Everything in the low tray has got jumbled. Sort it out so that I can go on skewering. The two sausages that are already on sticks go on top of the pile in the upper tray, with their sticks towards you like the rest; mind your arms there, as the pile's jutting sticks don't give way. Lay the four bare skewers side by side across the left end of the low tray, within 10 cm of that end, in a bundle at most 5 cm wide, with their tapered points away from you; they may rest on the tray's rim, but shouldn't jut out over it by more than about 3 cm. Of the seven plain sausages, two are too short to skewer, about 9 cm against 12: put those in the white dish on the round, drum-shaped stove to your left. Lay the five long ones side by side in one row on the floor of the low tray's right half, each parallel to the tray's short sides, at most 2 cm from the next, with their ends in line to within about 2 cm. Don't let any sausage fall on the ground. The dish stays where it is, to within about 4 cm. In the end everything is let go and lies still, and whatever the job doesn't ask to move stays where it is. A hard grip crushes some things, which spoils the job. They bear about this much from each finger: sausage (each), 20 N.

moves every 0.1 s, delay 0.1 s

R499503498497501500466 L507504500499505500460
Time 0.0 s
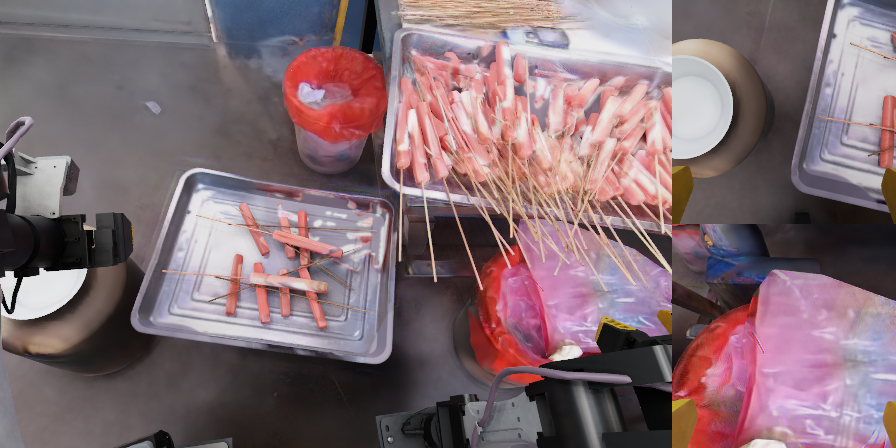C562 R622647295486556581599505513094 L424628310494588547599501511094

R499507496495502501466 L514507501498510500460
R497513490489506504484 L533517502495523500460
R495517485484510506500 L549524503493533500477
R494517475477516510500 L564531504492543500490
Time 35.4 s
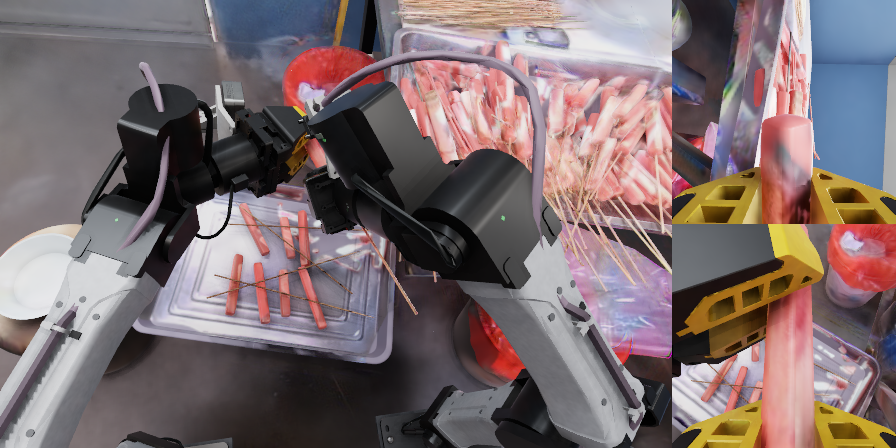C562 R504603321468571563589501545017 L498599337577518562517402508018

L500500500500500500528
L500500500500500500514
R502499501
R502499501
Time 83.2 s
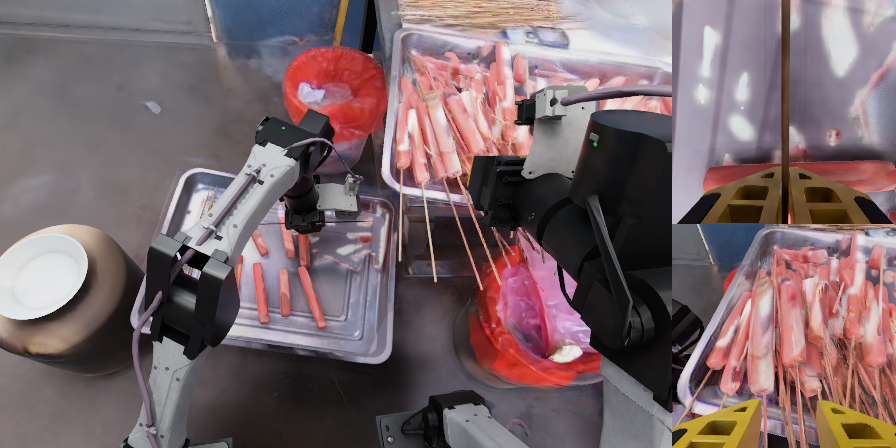C562 R551590320492552585600502508026 L497677343520598500511498401001

L427481491503440498500
L424486487501436498500
L425492486500434498500
L428496486500436499500
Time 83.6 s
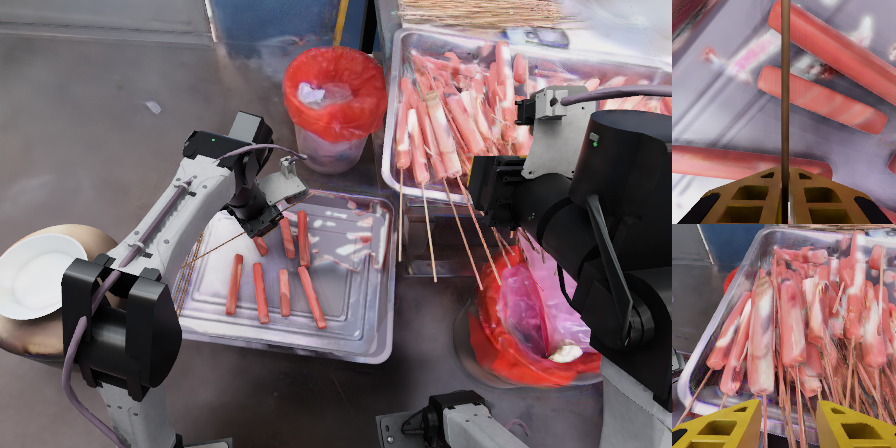C562 R551590320492552585600502508026 L475672341517597515564500423001

L431498487501438499500
L445504489502449499500
L457510490502459500500
L474516491501474500500
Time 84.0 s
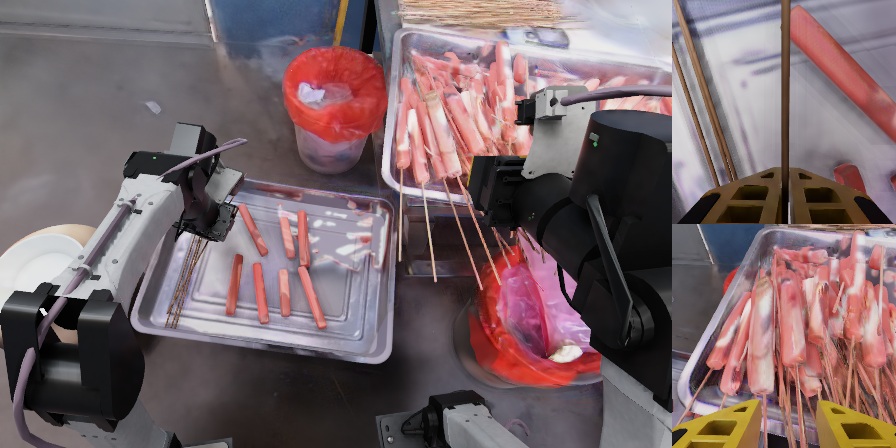C562 R551590320492552585600502508026 L455674339507597523595500470001

L485519492501484500500
L491514493501491500500
L493509493501494501500
L494504494501495501500
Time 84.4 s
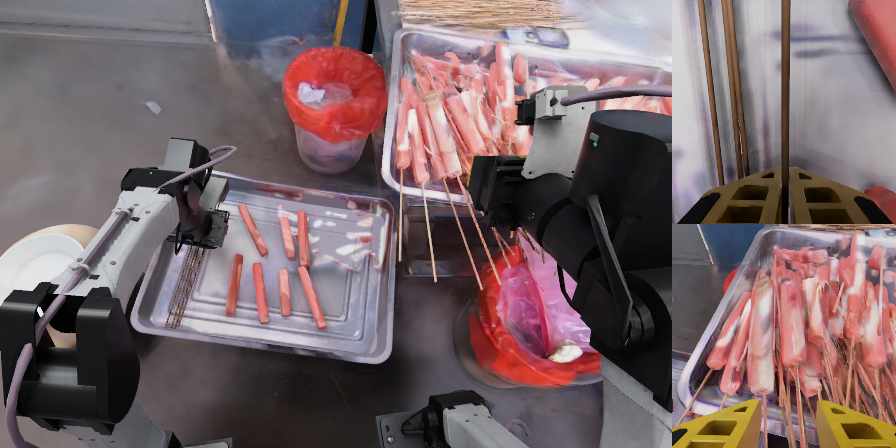C562 R551590320492552585600502508026 L452680338504597523599499484001

L494501495501496501500
L494500495501497501500
L494499495
L495499495
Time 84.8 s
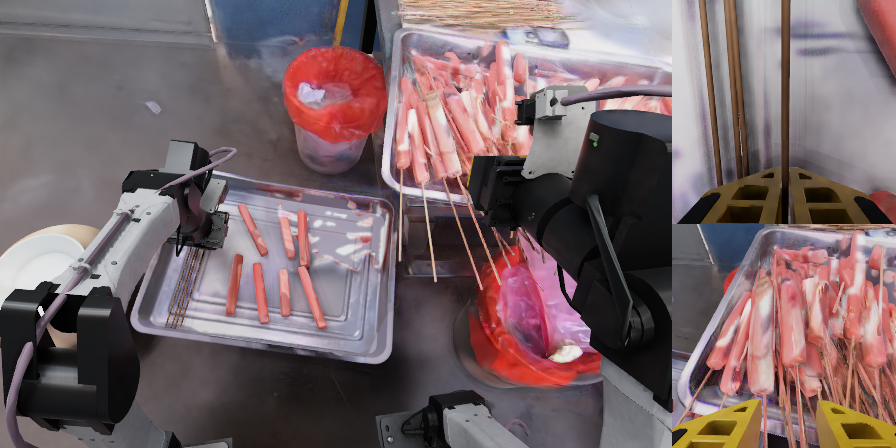C562 R551590320492552585600502508026 L452681338504597523599499486001

L495499495
L495498496
L496496499
L497498499
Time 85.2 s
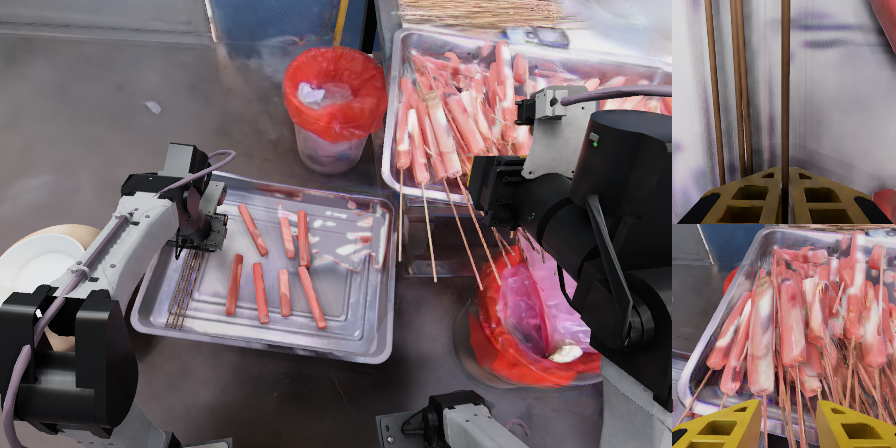C562 R551590320492552585600502508026 L451681337503597524599500487001

hold
hold
hold
L500501499500500500515
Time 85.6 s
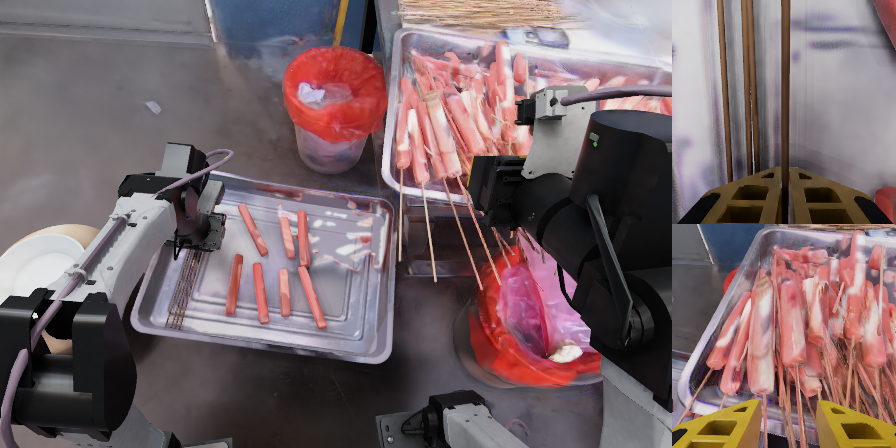C562 R551590320492552585600502508026 L450680337502597524599501488001

L500500499500500500515
L500497499500500500510
L500492501
L501482500
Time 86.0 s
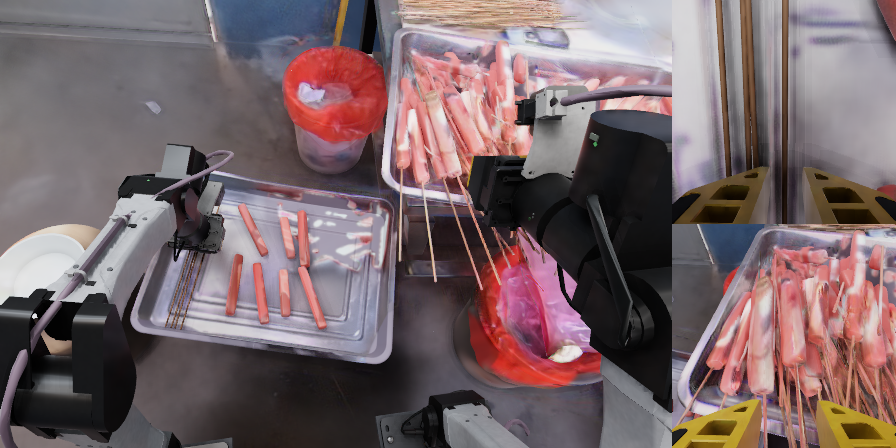C562 R551590320492552585600502508026 L450681336502597524599500488015

L502473501500500500500
L513466500500498500500
L524464499501496500500
L542472488498493500517
